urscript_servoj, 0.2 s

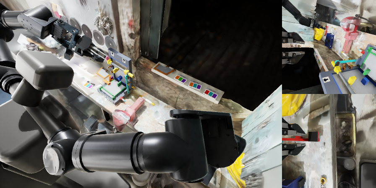R joints 42 -131 12 -85 55 -28 -14, 396 -564 52, 21 0 -98, 1 100 0, 19. L joints 48 106 77 -137 -61 -43 -4, 351 77 369, 40 -74 -54, 88 47 0, 20. Camera 12 -461 824, 48 41 -77, 65 -76 0
servoj([0.7332, -2.2779, 0.2165, -1.4851, 0.9685, -0.4915, -0.2388]) # right
rq_move(209) # right
servoj([0.8337, 1.8497, 1.3472, -2.3921, -1.0656, -0.7435, -0.0616]) # left
rq_move(207) # left

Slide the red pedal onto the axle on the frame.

servoj([0.7598, -2.2735, 0.2024, -1.4726, 0.9680, -0.4825, -0.2391]) # right
rq_move(208) # right
rq_move(206) # left
